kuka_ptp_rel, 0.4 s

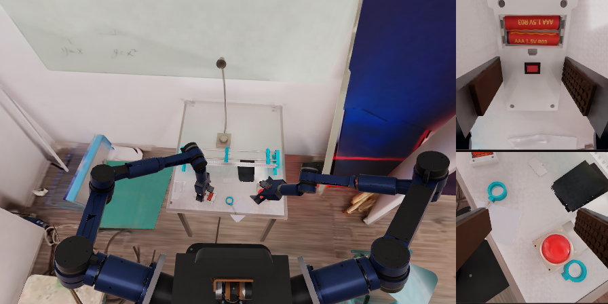R joints -15 39 -109 66 32 27, 402 -120 123, 31 48 -82, 84 -54 0, 75. L joints 12 77 -61 91 -67 -131, 419 130 15, 0 0 -100, -94 33 1, 54. Camera -89 18 1334, 50 0 -87, 1 -100 1

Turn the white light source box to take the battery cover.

R: GRIP(75.2)
L: PTP_REL {A1 0.22, A2 0.44, A3 0.72, A4 0.04, A5 0.16, A6 0.36}
L: GRIP(48.0)
